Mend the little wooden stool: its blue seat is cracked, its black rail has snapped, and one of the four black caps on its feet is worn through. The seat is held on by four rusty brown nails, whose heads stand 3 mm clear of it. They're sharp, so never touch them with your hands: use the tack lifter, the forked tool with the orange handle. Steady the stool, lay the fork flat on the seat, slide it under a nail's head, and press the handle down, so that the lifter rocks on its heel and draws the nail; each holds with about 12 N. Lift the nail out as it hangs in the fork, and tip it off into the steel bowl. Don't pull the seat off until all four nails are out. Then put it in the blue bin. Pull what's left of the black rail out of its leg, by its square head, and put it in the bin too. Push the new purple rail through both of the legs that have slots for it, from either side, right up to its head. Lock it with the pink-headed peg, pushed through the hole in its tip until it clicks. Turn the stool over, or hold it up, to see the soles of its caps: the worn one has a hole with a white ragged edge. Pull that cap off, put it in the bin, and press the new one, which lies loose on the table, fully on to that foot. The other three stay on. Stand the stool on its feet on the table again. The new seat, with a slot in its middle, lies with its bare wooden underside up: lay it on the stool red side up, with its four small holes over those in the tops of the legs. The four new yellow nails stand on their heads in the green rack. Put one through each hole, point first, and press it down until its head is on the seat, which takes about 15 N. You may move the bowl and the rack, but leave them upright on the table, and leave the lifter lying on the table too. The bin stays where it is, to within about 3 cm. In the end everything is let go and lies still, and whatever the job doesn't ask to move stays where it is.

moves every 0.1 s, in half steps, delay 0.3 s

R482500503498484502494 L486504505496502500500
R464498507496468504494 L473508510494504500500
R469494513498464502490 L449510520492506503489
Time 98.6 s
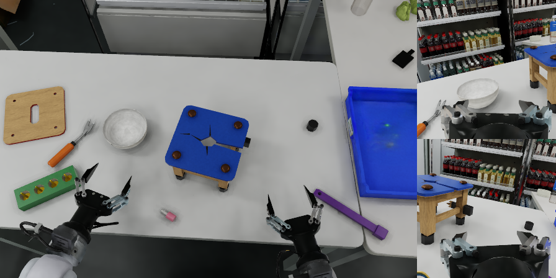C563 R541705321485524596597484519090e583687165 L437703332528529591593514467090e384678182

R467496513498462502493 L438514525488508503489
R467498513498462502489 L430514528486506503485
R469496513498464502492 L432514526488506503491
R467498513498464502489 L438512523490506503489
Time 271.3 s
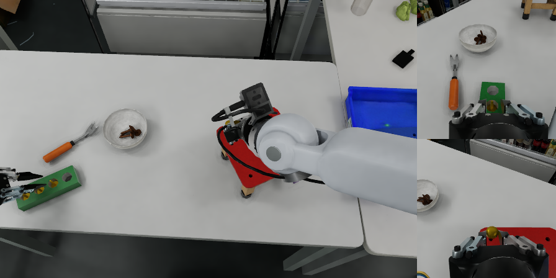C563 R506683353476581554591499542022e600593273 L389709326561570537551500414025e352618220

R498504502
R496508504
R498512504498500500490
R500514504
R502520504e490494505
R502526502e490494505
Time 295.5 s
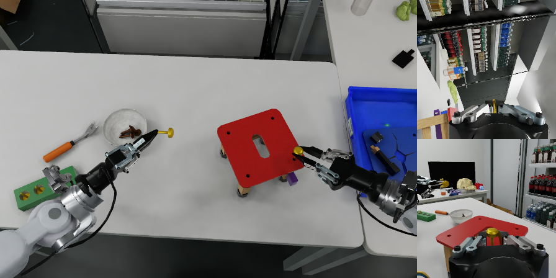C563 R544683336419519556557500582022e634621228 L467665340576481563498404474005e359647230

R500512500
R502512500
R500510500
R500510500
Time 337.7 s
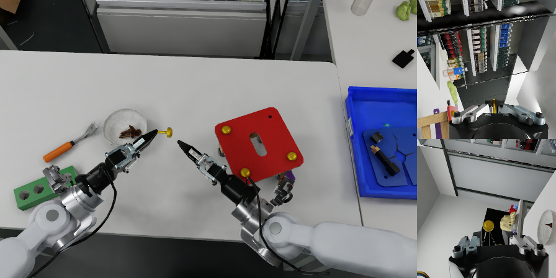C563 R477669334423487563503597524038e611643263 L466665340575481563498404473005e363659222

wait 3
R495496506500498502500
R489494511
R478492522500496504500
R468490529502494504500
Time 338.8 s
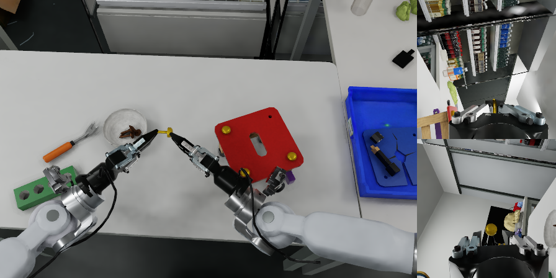C563 R473667339422484560500597526038e607645266 L467665340575481563498404473005e363659222

R500502500500500500474
R500502500500500500479
R500500498500500500479 L500498500500500500521
R500500498500500500479e502510494 L500498500500500500521
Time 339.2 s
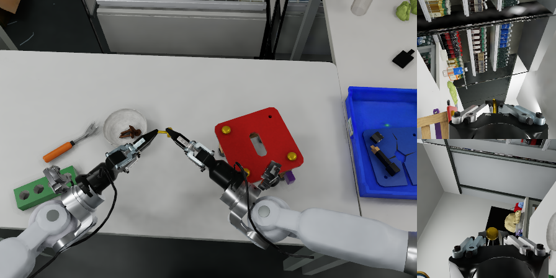C563 R471666341422484560500597526022e605647266 L467665340575481563498404473005e363659222

Re502510494 L500500500500500500517
L498500500500500500505
hold
hold
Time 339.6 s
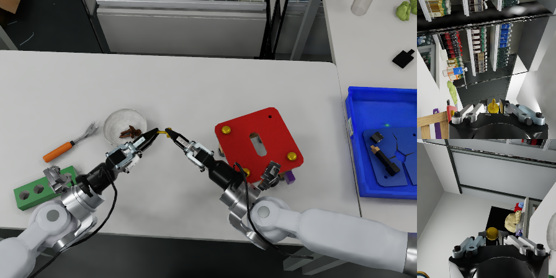C563 R470666341422484560500597526022e605648266 L467665340575481563498404473023e363659222

hold
L492502495
L485504489
R508502503502496494490 L479506484502502504500
R517504509505494488490 L472506482505502508500
R536506517510492477490 L477506494512506519500
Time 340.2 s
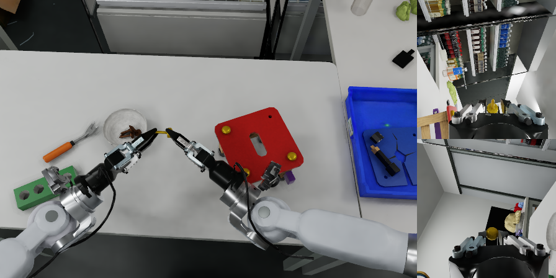C563 R471666341422484561500597526022e606648265 L465665339575481563498404473025e362658222

R544510519512488469490 L482504505516508529500
R552508526513488467490 L481498514521508530507
R550506526514488469490e531458481 L483496513521508530507
R552508526514490469490e527464482 L483498515519508531508
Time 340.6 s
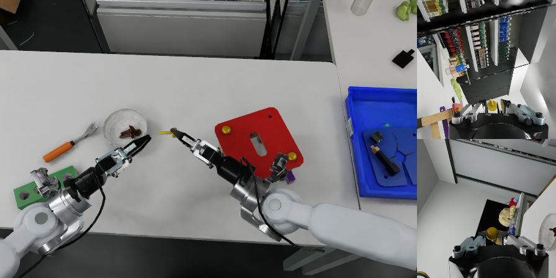C563 R475667342417491555510595530022e610642264 L462667337579485559506406467025e359652221

R552506526514490469490 L483498515521510530500
R550504526513488467490 L481498516521510530506
R550508526513488467490 L481500516521508530500
R552506528516488469490 L483498515521508530506
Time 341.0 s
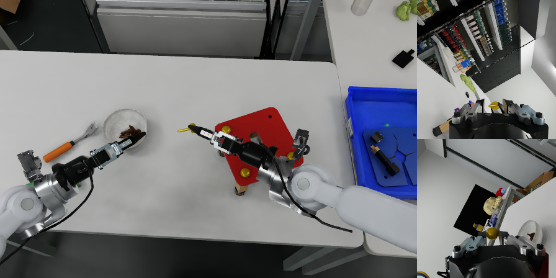C563 R483669345412505547526589539022e615634261 L459667338585494553522413455033e358648223

R552508526514488469490 L483500513519508531500
R552508526514488469490 L483498513519508531505
R552506526514488469490e504476498 L485498513521510530500
R552506526514488469490e502478498 L485498515521510530505
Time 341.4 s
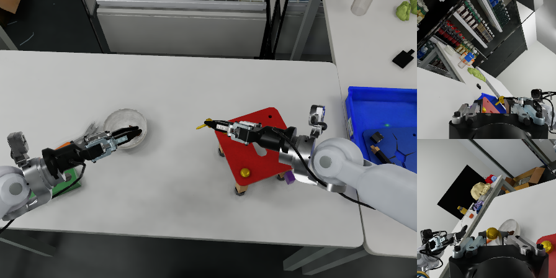C563 R494672349411524538542574552022e618624260 L456667341589507546537430439040e358645226

R550500528514488469490 L483498515518508529500
R548500528514488469490 L485496513518508529506
R546504524514488469490 L485498513521510530500
R546508522512488471490 L485496513521510530506
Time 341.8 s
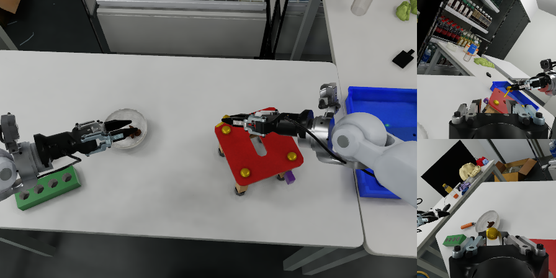C563 R504674353415541533552558563022e619618260 L453667343588521542547450427045e357644229

R544506521512488471490 L485498515518508529500
R542506521512490471490 L487498513518508529506
R538504519510490473490e483452513 L487498513520510528500
R536506517510490475490e479450514 L487498513521510530506
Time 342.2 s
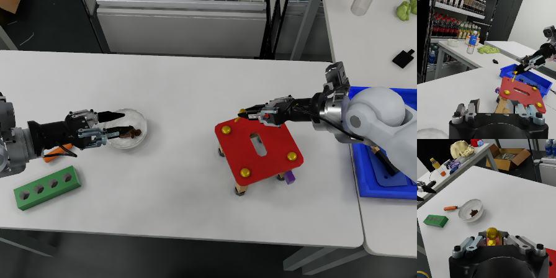C563 R514676357423556530556539573022e617612261 L449667346585535540550472418052e358642232

R538506517510490475490 L487498513521510530500e499484516
R535504515508490477490 L497496506511506515500e499484510
R533504515508490477490
R531504516508492479490 L500504498
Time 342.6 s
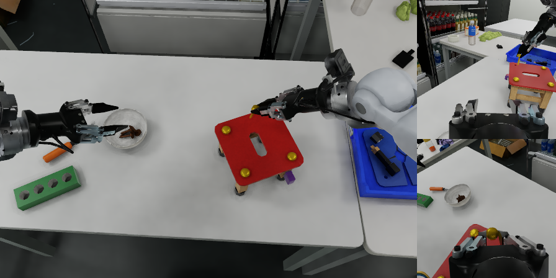C563 R522677360433568529557522579022e614604263 L446667349578548540548496412058e358641235

R529504514509492481490e479460510
R527506512507492481490e477458510
R525504510507492481490
R515502507505496490490
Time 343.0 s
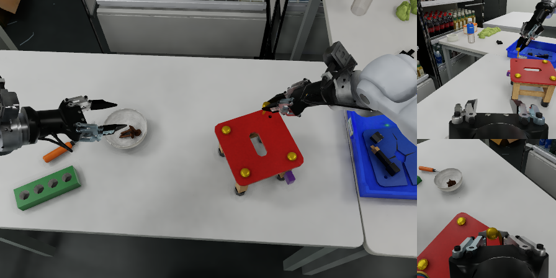C563 R529678363442576529554509584022e612599265 L445667349577549541546501411059e358639236

R506506503502498496490
R506512503502498496490
R506512503e485482507 Le498488502
R502514502500498498490e485482507 Le496486502
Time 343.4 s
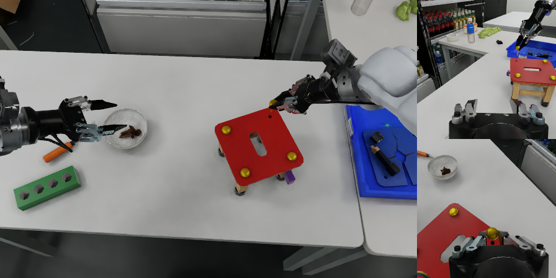C563 R532679365448580530551501586022e609593266 L445667349577549541546501411059e358639236

R504514502
R500516500
R500512500
R500506500
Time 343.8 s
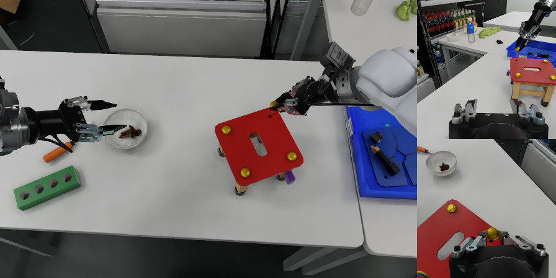C563 R533681365449581530550500587022e607592267 L445667349577549541546501411059e357638236

hold
hold
hold
hold
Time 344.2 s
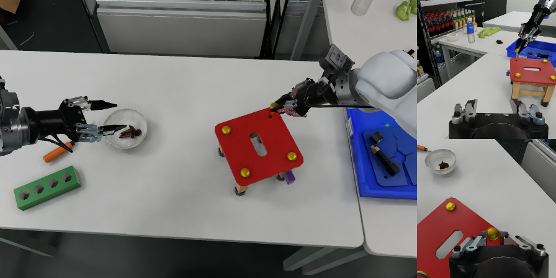C563 R534683365449581530550500587022e607592267 L446667349577549540546501411059e357638236

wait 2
R498506500
R496510500
R496514500
R498512502
R500512502
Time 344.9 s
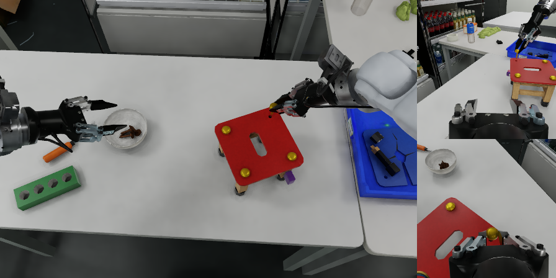C563 R533683365449581530550499587022e607592267 L445667349577549541546501411059e357638236

R500514502
R500514500e492494505
R500514500e492494505
R502508502
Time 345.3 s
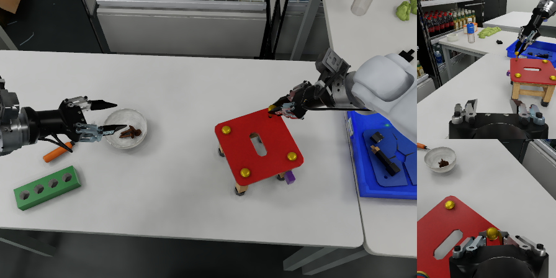C563 R533686366449581529550500587022e606593268 L445667349577549541546501411059e357638236

R502502502
hold
hold
hold
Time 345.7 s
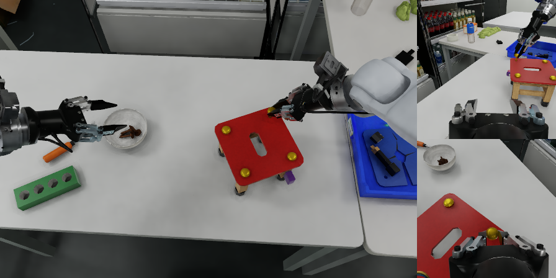C563 R533688365449581529550499587022e605593269 L445667349577549541546501411059e357638236

R500510500
R500522500
R504528496
R505524494498500498490
R507522491498500496490
R509530489496500496490
R509528489496500496490
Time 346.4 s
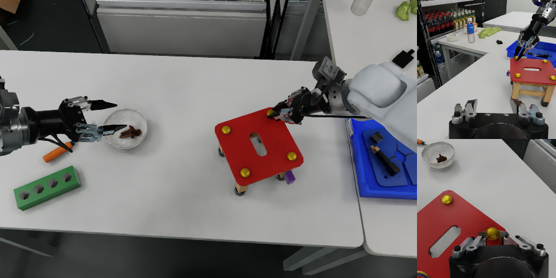C563 R533692365449581530550499587022e605594270 L445667349577549541546501411059e357638236

R509526489496500496490
R504512496498500498514
R500500502500500500508
R500498500500500498507
R500492502
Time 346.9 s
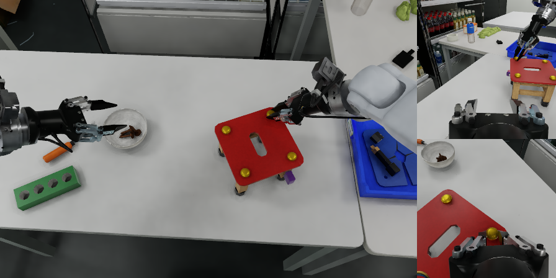C563 R533692366449581530550499587022e605595270 L445667349577549541546501411059e357638236

R502478500500500502496
R506466496500500502495
R506472500500500502481
R500488500500500502483
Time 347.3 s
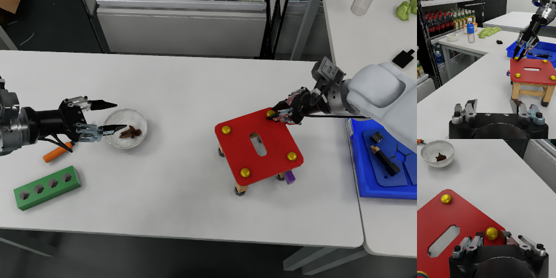C563 R533692366450581530550499587030e605595270 L445667349577549541546501411059e357638236

R500504502500500500487
R498510500
R500516498
R502520494498500498500
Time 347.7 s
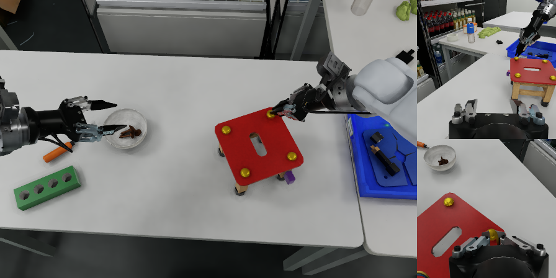C563 R534688365449581529549500587010e606593269 L445667349577549541546501411059e357638236

R507528487
R511538483494500497500
R514546479492502495500
R516550475492502495500
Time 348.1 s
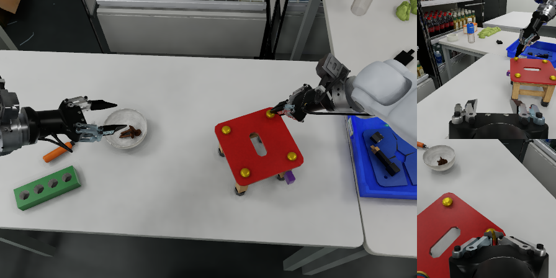C563 R534689366448580530549499587005e606594269 L445667349577549541546501411059e357638236

R512542479494500495500
R512540479492500495500
R512540479492500495500
R512540479494500495500
